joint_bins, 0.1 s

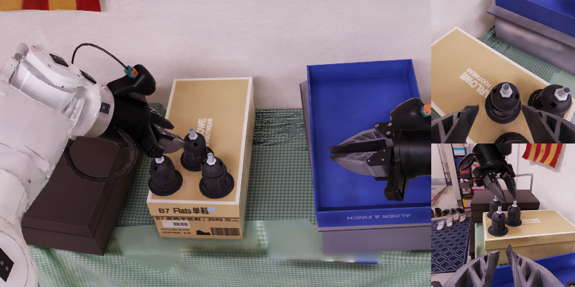R joints 7 -51 -15 -69 82 3 51, 552 -2 213, 17 93 -34, 98 -18 -1, 15. L joints -31 -61 69 -49 -104 17 -59, 619 247 175, 35 -51 -79, -78 -62 5, 51. Camera -2 3 957, 61 18 -78, 11 -98 -14

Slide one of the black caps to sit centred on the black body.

128 128 128 128 128 128 128 44 130 127 127 128 127 128 131 150
